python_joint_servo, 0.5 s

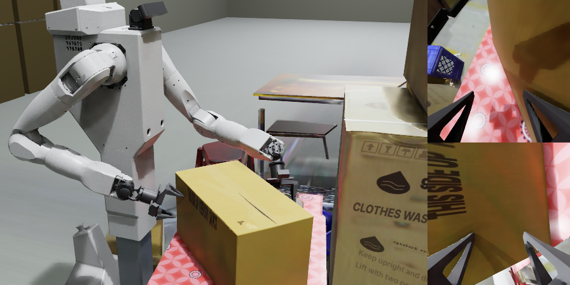R joints 50 -6 3 122 -85 -15 -1, 289 -137 170, 87 34 -36, -33 -14 -93, 89. L joints 30 19 -39 -75 -3 37 46, 668 -1 187, 29 -58 -76, -90 -43 -2, 89. Camera 976 -1586 1013, -33 88 -34, 94 35 0
right.servo_j([0.880, -0.098, 0.059, 2.121, -1.490, -0.257, -0.022])
right.gripper.move(0.089)
left.servo_j([0.518, 0.339, -0.689, -1.314, -0.044, 0.649, 0.811])
left.gripper.move(0.089)

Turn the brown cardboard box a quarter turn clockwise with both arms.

right.servo_j([0.792, -0.145, 0.160, 2.100, -1.464, -0.302, -0.079])
left.servo_j([0.710, 0.213, -0.834, -1.063, -0.079, 0.486, 0.988])
